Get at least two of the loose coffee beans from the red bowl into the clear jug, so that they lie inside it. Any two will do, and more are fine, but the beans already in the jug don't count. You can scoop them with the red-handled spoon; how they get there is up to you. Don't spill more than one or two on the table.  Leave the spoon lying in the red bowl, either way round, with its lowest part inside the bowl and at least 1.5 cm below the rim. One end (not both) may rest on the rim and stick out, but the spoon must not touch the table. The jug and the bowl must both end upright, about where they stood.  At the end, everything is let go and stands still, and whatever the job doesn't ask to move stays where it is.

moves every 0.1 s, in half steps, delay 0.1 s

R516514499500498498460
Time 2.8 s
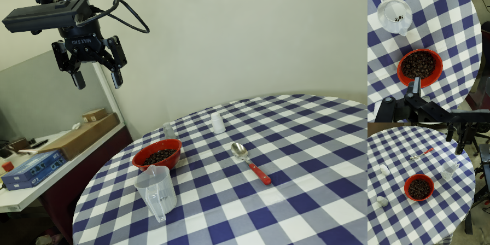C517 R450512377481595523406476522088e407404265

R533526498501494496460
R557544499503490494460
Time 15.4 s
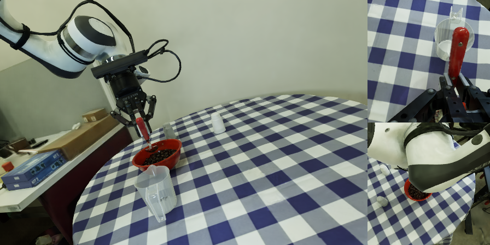C517 R461548386516583446404500472014e405429329

hold
hold
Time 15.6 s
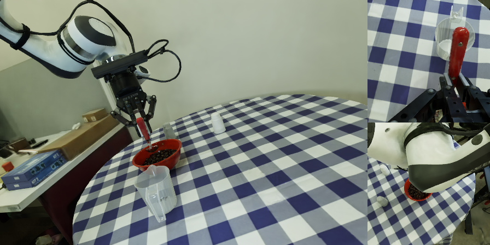C517 R461548386516583447404501472014e405429329

hold
hold
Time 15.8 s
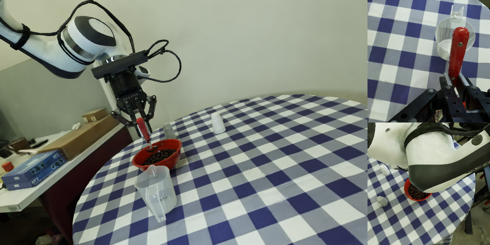C517 R461548386516583447404501472014e405429329

hold
R500526500
R502552502
R502566502
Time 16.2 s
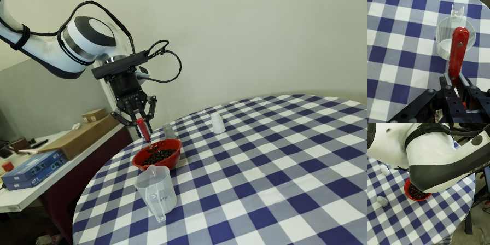C517 R461549386516583447404501472014e405430329

R501574504
R498560510
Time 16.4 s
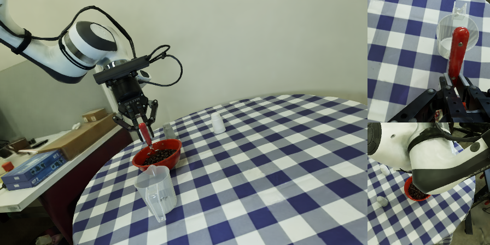C517 R461553385518583447405501470014e404431330

R497544514
R497528518500506502490
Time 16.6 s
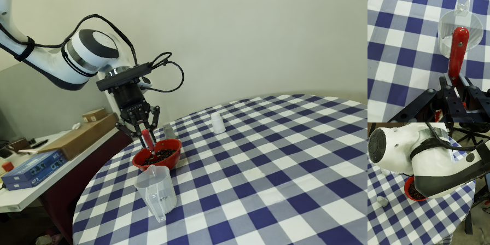C517 R461556385518583447405502469014e404432331

R496518520500506502490
R494514531502508502490
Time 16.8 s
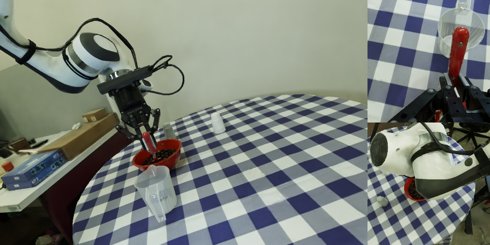C517 R461557385519582447405502469014e404433332

R492514541502508502490
R488516551501508504490
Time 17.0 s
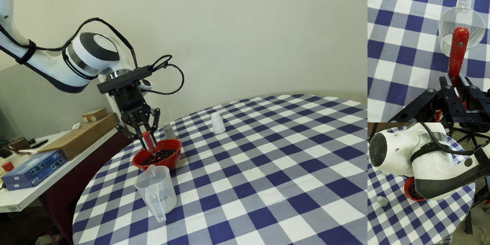C517 R461557387519583447405502469014e404433332

R483518554501508504490
R482520553499510504490
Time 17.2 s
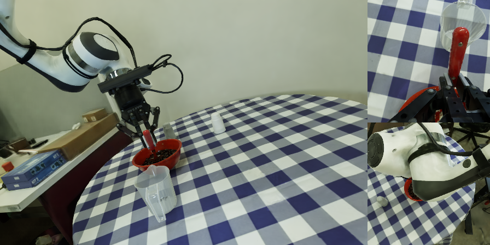C517 R461557389519584449405502468014e404434333

R482518551497510504490
R480518549497510506490
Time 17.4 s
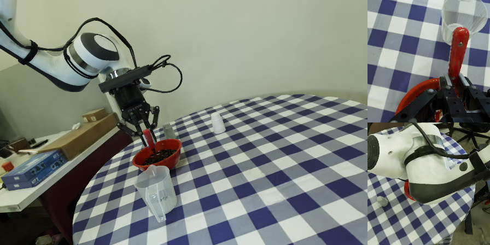C517 R460557392520584450405503468014e404435334

R483518546499510506490
R487516524509510508490
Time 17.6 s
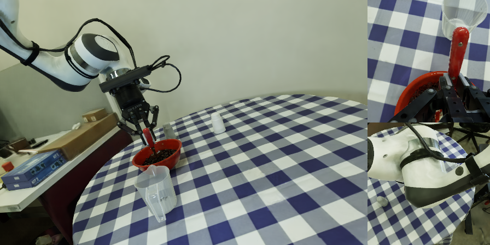C517 R459557395520584450405503468014e404437335

R493512503518510512490
R499510485530510516490
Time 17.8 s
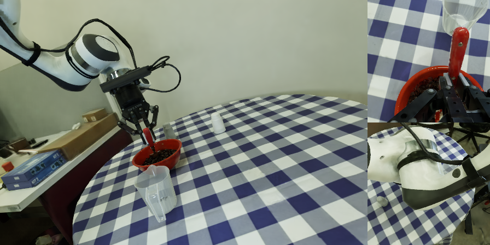C517 R459558397519585451405503468014e404437335

R500504467539508520490
R496494456544508523490
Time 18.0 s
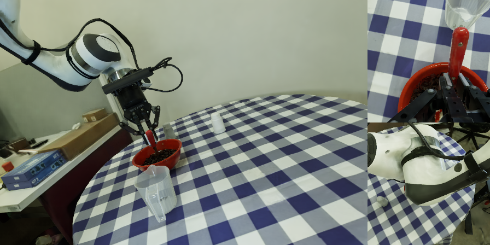C517 R461560397517590459405504469014e406434332

R493486454544506523490
R488484459537506519490
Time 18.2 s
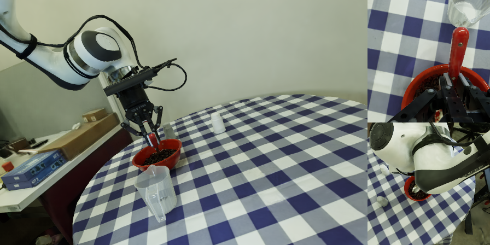C517 R462559395514593467405504470014e407430329

R484484466533504519490
R485488475531504518490
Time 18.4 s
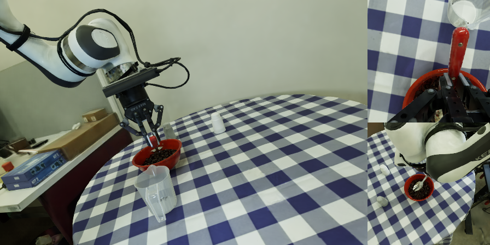C517 R462558393511596476405503470014e409424323

R488492479531504516490
R491494484528504516490
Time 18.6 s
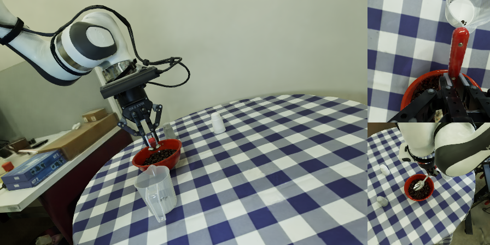C517 R462557391508598483404503470014e410421319

R493494484528504514490
R494492489528504514490
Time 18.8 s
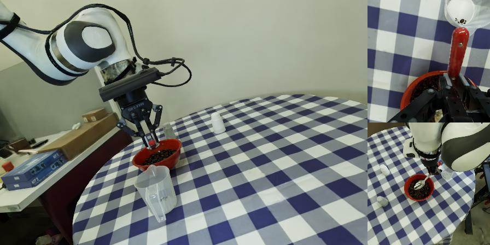C517 R462557389506599489404503471014e411419315

R493494493522504512490
R494494497515504509490
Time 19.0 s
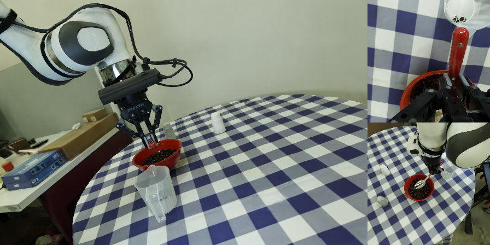C517 R461557388504600495404502471014e412417313

R496496501507504507490
R497498506505502505490
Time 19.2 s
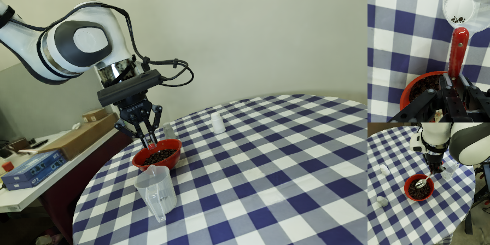C517 R461556387503600498404502471014e413416311

R498500508503502505490
R498502508503504505490
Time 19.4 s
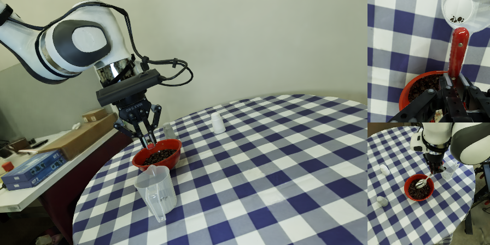C517 R461556387502600499404502471014e413416310

R501500506503504505490
R503500505
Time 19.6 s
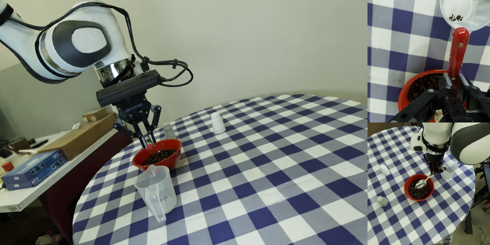C517 R460556388501600499404501472014e413416310

R503500505
R503500505
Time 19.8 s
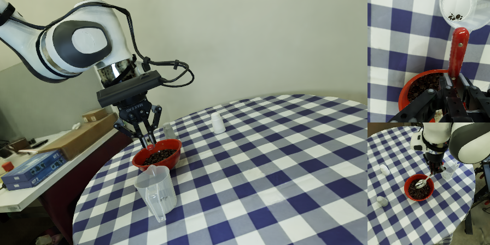C517 R461556388500600500404500472014e413416310

R501500506
R501498506
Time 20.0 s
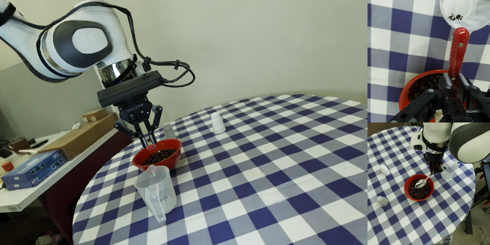C517 R461556388500600500404500473014e414416310

R501500504
hold
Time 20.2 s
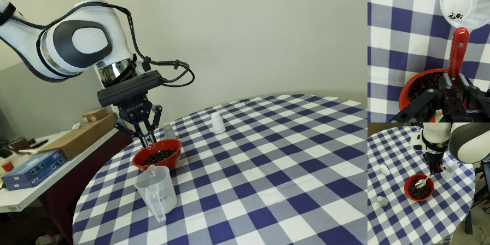C517 R461556388500600501404500472014e414416310

hold
hold
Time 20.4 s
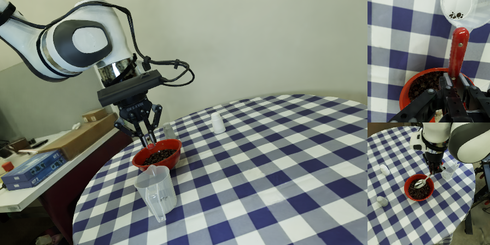C517 R461556388500600501404500472014e414416310

hold
R503496494486504497490
R504490491477508493490
R505484487461512490490
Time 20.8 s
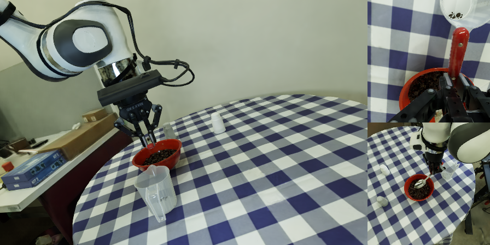C517 R460555388500600499404500473014e413416310

R509478487452516487490
R512478490446518483490
